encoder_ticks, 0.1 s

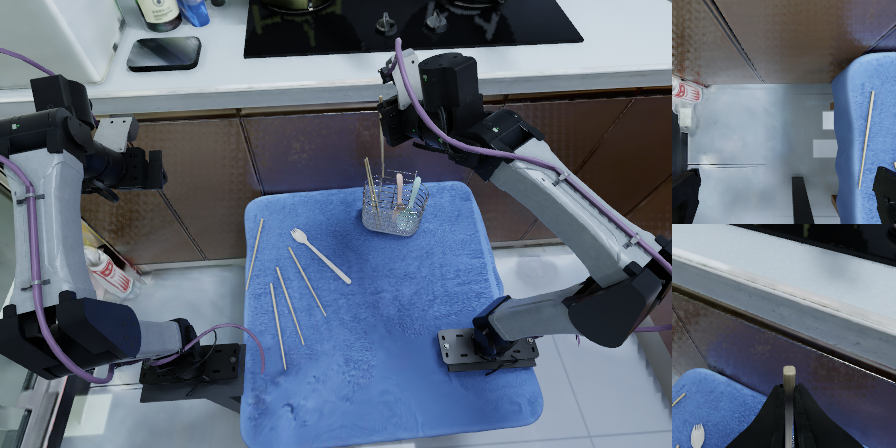R joints 34 74 81 -33 6 2, 343 -103 374, 81 40 -43, 45 -89 3, 4. L joints 13 74 90 -79 5 11, 274 357 296, 45 1 -89, 1 -100 -1, 90. Camera -186 10 840, 53 -2 -85, -6 -100 -1
2429,2891,2971,1673,2122,2066,4,2190,2893,3068,1152,2105,2173,90

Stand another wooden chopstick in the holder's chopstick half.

2423,2868,2897,1749,2123,2061,0,2190,2893,3068,1152,2105,2173,90
